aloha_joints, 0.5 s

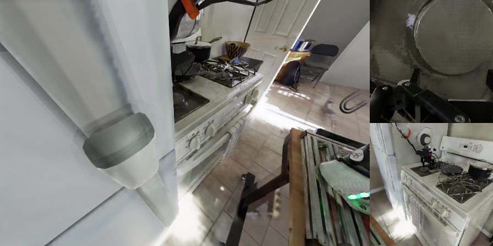R joints 18 38 -10 -87 7 124 -2, 699 116 -1, 0 0 -100, -12 99 0, 88. Camera 373 435 276, 40 -60 -70, -82 -57 2
[0.308, 0.655, -0.180, -1.517, 0.127, 2.162, -0.037, 1.00]

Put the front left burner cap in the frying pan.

[0.318, 0.578, -0.183, -1.642, 0.118, 2.209, -0.037, 1.00]
